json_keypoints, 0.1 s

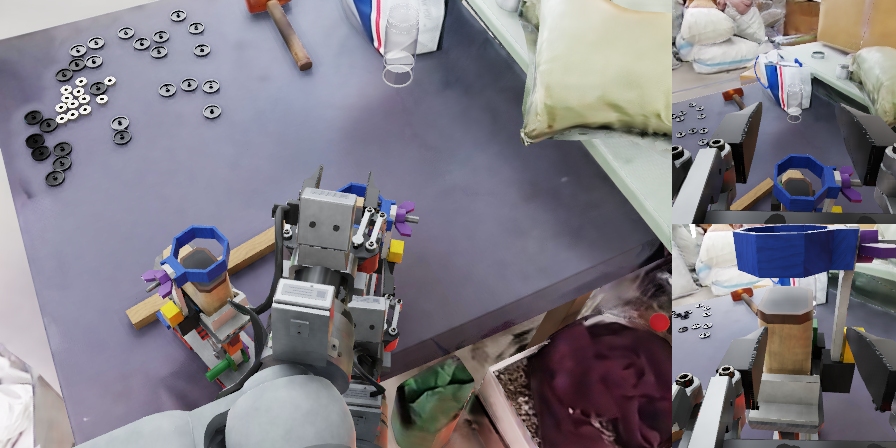R 488 -159 276, 87 -48 -12, -49 -87 -7, 53. L 494 -135 461, 82 -55 -18, -56 -83 -1, 51. Camera 107 52 1030, 50 -23 -84, -42 -91 0
{"right": {"points": [383.7, -101.2, 289.7, 505.8, -127.2, 278.2, 470.2, -190.4, 273.1]}, "left": {"points": [395.8, -69.7, 481.5, 474.2, -164.8, 460.2, 513.8, -105.9, 460.8]}}

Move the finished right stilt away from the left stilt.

{"right": {"points": [387.6, -93.8, 280.0, 509.5, -122.0, 270.8, 472.6, -185.2, 267.0]}, "left": {"points": [395.8, -69.8, 481.6, 474.6, -164.6, 460.2, 513.7, -106.0, 460.8]}}
